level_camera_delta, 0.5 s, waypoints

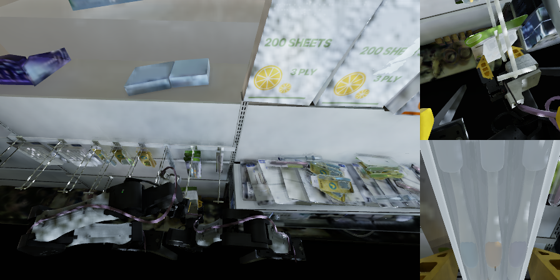R -81 833 266, -7 25 96, 100 -2 7, 52. L -136 644 212, 24 90 37, 94 -13 -31, 94. Camera 882, 0 79 62, 100 -1 0

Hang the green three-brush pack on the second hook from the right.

R493505518500496501459 L500500500
